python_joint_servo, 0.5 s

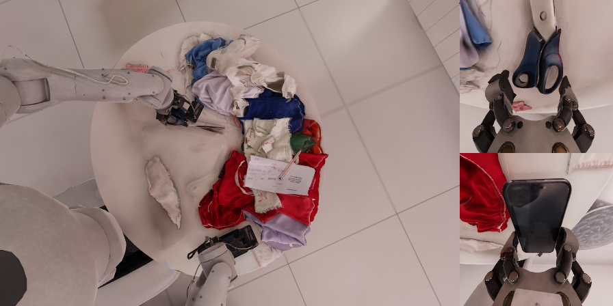R joints -69 -55 42 -97 -49 45 76, 288 -185 45, 1 0 -100, -1 -100 0, 81. L joints 70 -53 -55 -80 60 -29 -67, 331 326 27, 0 0 -100, -77 -64 0, 91. Camera 395 -33 1107, 6 12 -99, 90 -43 0
right.servo_j([-1.211, -0.952, 0.737, -1.697, -0.859, 0.778, 1.333])
right.gripper.move(0.081)
left.servo_j([1.225, -0.917, -0.960, -1.391, 1.055, -0.498, -1.175])
left.gripper.move(0.091)

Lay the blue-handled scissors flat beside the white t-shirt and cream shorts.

right.gripper.move(0.040)
left.servo_j([1.141, -1.031, -0.954, -1.285, 1.064, -0.428, -1.223])
left.gripper.move(0.050)
